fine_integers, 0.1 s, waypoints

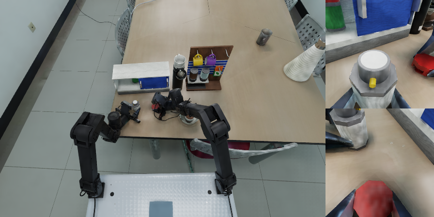R 450 16 16, 31 75 -58, 92 -39 0, 44. L 447 137 23, 82 -53 -22, -54 -84 -1, 44. Camera -88 -31 921, 50 0 -87, -3 -100 -2
45001,1567,1595,-20065,-13371,-10399,4381,44741,13673,2334,21243,-6316,17022,4382

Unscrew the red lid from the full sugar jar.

45027,1614,1555,-20050,-13302,-10387,6326,44705,13756,2279,21284,-6131,17055,6318
